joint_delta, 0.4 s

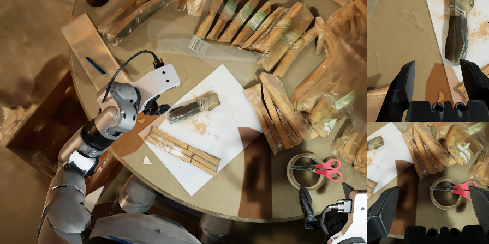R joints -1 -43 -41 -33 -7 79 85, 240 -278 192, 72 33 -61, 37 -93 -7, 84. L joints -37 30 -20 -12 29 87 -74, 323 110 86, 39 -37 -84, -66 -75 2, 54. Camera 148 -12 858, 17 7 -98, 36 -93 0

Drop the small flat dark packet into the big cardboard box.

L394360402665511499559499
